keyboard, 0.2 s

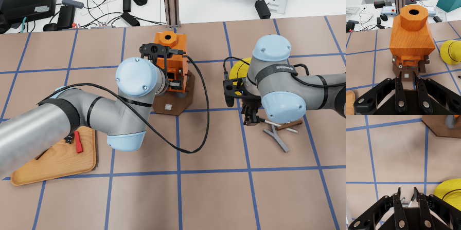R 214 710 316, 3 99 -11, 0 11 99, 42. L -67 618 401, 7 87 49, 99 0 -15, 35. Camera 798, -5 91 42, 100 5 0

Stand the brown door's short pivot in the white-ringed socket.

R> d11 k1 q1 x1 L> a8 r1 s4 k1 x1
